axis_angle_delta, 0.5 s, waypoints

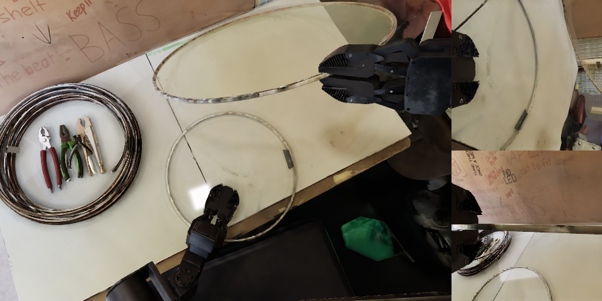R 373 -190 347, 59 60 -54, -65 -4 -76, 7. L 290 12 22, 63 -61 -48, -69 -72 1, 0. Camera 212 40 764, 23 -8 -97, -35 -94 -1

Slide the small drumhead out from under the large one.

right position: 0.0 0.0 0.0; gripper: 0.0
left position: -3.7 3.1 0.3; rotation: 0.58 0.81 -0.06 1.6
